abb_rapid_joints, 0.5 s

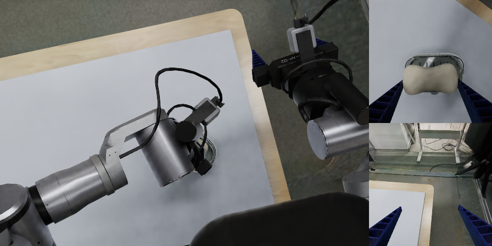R joints 2 -8 1 -120 -12 56 -94, 439 -222 227, 81 11 -58, 12 -99 -2, 103. L joints -48 28 -70 -92 40 66 72, 303 1 89, 14 -23 -96, -85 -53 0, 95. Camera 163 38 1125, 18 -4 -98, -22 -98 0
T_ROB_R: MoveAbsJ [1.8,-7.9,0.6,-120.0,-12.4,56.2,-93.7], vmax, fine, tool0;
T_ROB_R: g_MoveTo 103.4;
T_ROB_L: MoveAbsJ [-48.5,27.6,-70.1,-91.5,40.3,66.3,72.2], vmax, fine, tool0;
T_ROB_L: g_MoveTo 94.8;

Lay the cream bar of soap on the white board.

T_ROB_L: MoveAbsJ [-47.2,43.5,-64.1,-84.8,57.5,49.8,96.0], vmax, fine, tool0;
T_ROB_L: g_MoveTo 84.3;
